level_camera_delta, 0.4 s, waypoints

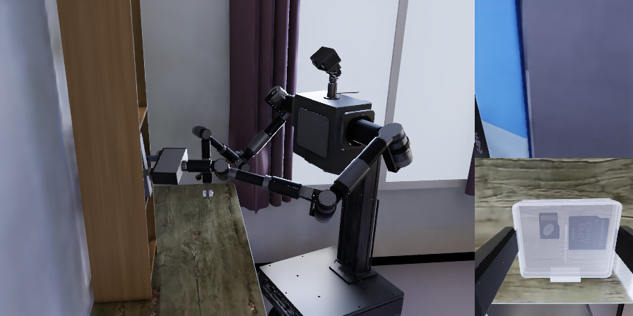R -146 888 1957, 1 100 0, -9 0 100, 52. L -342 528 1378, -99 3 13, -12 23 -96, 68. Base. Head -7 39. Camera 1006, 0 34 94, 100 0 0

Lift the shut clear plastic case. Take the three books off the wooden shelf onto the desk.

R500500500500500500494 L501494500499501503459 B500500500 E500500
